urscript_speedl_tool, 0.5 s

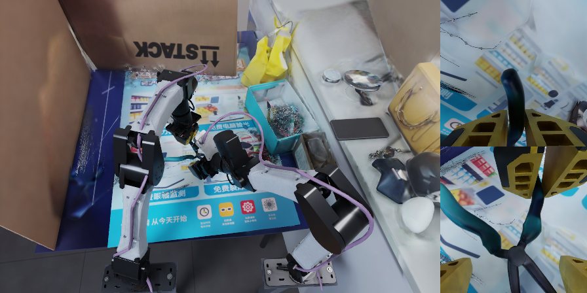R -55 732 448, -63 58 51, 63 0 78, 70. L -101 725 514, 8 99 -8, 58 2 81, 13. Camera 837, 1 83 56, 100 -1 0

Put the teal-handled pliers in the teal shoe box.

speedl(in_tool([0.002, 0.001, 0.000, 0.00, 0.00, 0.01]), a=5) # right
rq_move(180) # right
speedl(in_tool([0.002, -0.001, 0.000, 0.00, 0.00, 0.00]), a=5) # left
rq_move(255) # left
